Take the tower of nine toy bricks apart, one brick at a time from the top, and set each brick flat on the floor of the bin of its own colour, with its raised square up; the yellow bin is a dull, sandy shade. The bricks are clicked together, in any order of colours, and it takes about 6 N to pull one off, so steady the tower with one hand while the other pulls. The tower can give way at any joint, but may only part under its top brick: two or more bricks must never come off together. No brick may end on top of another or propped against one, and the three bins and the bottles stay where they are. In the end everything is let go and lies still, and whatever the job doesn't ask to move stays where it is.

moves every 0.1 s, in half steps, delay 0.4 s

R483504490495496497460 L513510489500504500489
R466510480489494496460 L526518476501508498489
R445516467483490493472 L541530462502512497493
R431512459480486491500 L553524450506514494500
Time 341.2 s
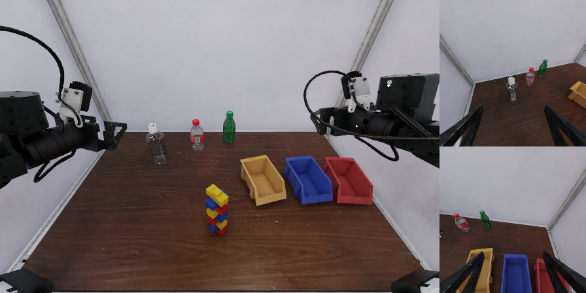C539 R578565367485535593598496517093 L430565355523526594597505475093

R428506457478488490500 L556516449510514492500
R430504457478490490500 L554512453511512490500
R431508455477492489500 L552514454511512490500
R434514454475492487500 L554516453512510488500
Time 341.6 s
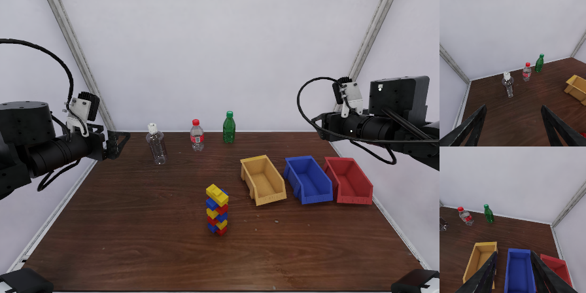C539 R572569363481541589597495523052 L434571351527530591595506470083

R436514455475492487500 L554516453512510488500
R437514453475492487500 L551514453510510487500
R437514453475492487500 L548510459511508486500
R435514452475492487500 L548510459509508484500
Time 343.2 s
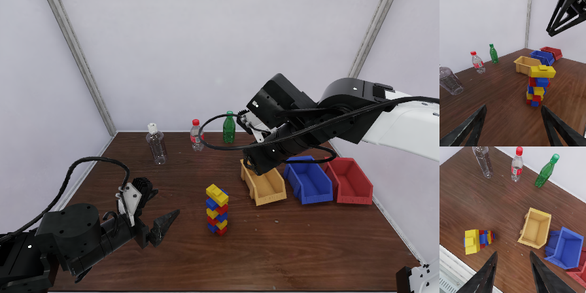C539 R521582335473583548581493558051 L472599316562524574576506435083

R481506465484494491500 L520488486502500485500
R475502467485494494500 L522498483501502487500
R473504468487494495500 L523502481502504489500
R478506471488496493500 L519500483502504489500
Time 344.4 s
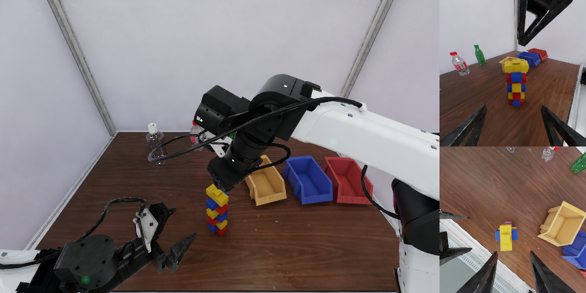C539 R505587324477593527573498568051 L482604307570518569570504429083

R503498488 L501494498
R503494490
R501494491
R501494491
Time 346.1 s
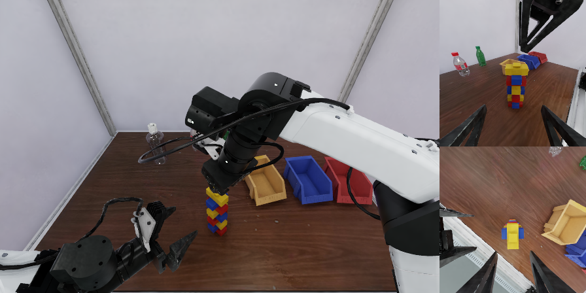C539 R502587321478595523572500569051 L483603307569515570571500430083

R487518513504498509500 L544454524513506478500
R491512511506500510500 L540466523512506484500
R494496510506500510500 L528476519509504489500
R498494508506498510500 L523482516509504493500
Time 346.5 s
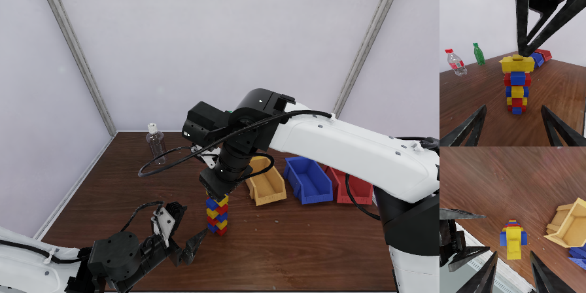C539 R501595322481596522572498569051 L489610313569514571572502431083

R499488509506498510500 L519484511508504495500
R502494508506498510500 L518486513506504497500
R503492506506500510500 L518490513505504499500
R503488506505500508500 L517492515505504499500
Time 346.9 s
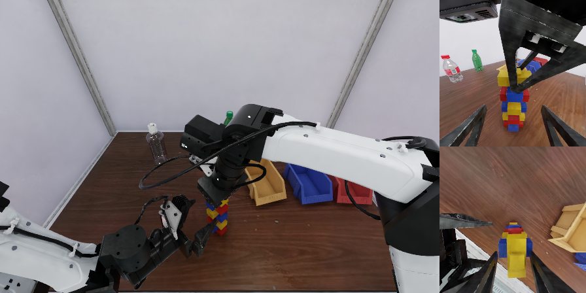C539 R499601322481596522572498570051 L494607316570507571571499430083

R503488506503498506500 L519492516504504500500
R503488506503498506500 L519494516504504500500
R503488506504498505500 L516494512504504500500
R504488505504498505500 L512500507505504503500
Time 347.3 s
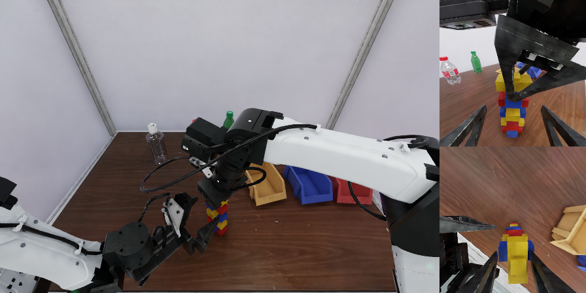C539 R499603323479595523572499569051 L495606317570505571571498430083

R504488505 L509502505505504503500
R505490503 L509498505
R503488502 L509498505
R502490504 L508496507
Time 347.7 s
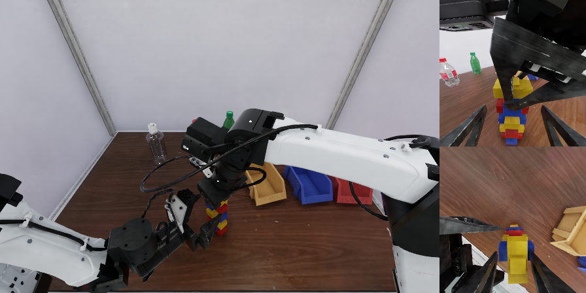C539 R499602323479595523572499569051 L497605319571504571571497430083

R502490504 L506496506
R502494504 L503494502
R502496504 L503496499
hold
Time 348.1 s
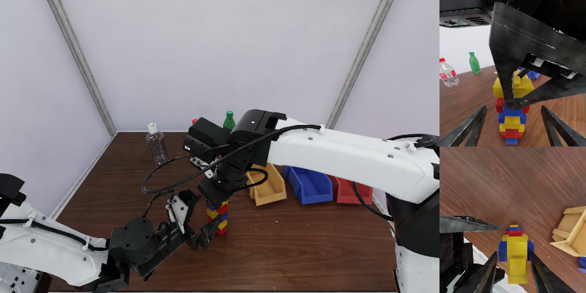C539 R499602323478595523571500570051 L497606319571505570570498429083

hold
hold
hold
hold
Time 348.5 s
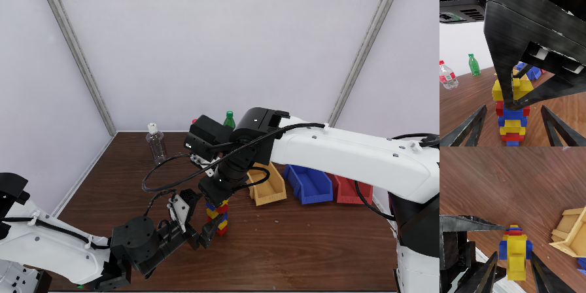C539 R499601323476594524571500570051 L498605319572504570570500428083

R503500502500500500460 L500500500500498500460
R505500503498500499460 L500500500500498500460
R505500503498500499465 L500500500500498500460
R504500500498500499476 L499500502500498500460
R503500499500500500476 L497500501500500500462
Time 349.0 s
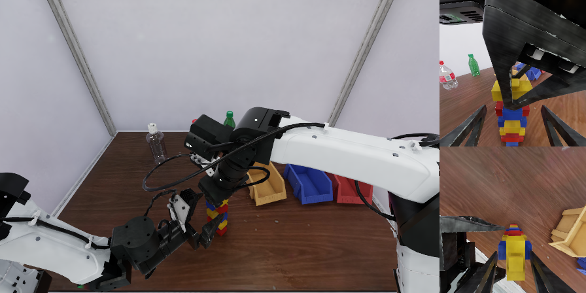C539 R499601323476594524571500570043 L498605319572503569570500428075

R501498498500500500476 L500500500499500502475
R501492498 L501500498499500502475
R501484498 L501500498500502500475
R501474498
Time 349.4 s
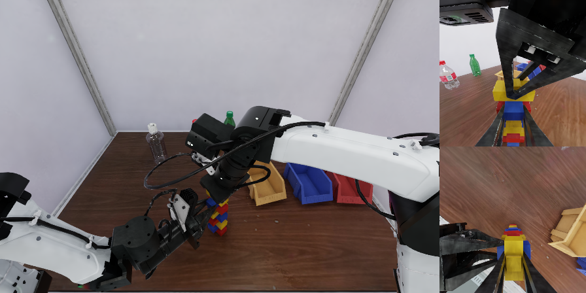C539 R500601324476594524571500570025 L498605320571503570570500429025

R501466498
R497464501
R494466503 L496510500
R491472504 L493522500497498510490
R491474504 L491528499496496511490
R491470504 L493530500496496511490
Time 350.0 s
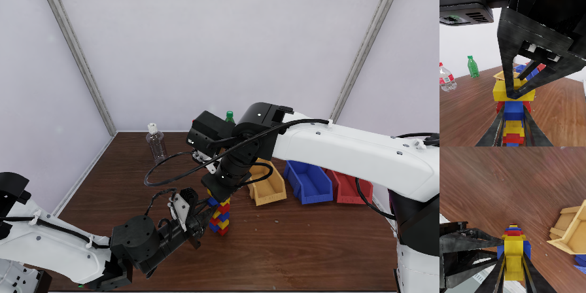C539 R501599323477595523571500570025 L499603319573501569569498427025

R491468504 L492532502495496513490
R492472505 L491530504496496511490
R495492504
R499510502
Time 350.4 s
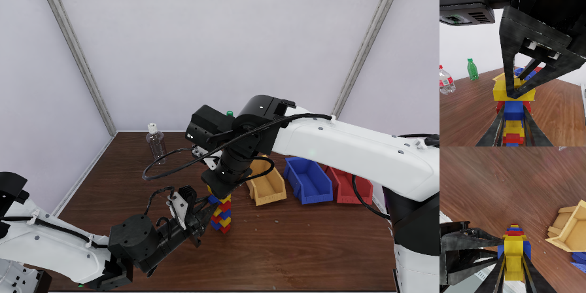C539 R501596323478595523571500570025 L499601319573498569569497427025

R499510502
R496508502
R495508504
R495508504
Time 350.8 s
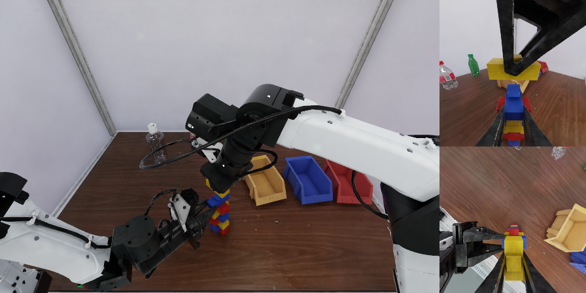C539 R500591323475594524571501570025 L498605319572504569570500428025

R494510503
R496516502
R499514502
R499506502
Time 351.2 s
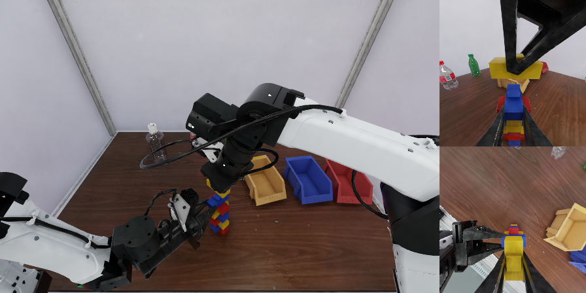C539 R500591323475594524571501570025 L498605319572504570570500428025

hold
hold
hold
R516498512501494498490 L500500500500500500540
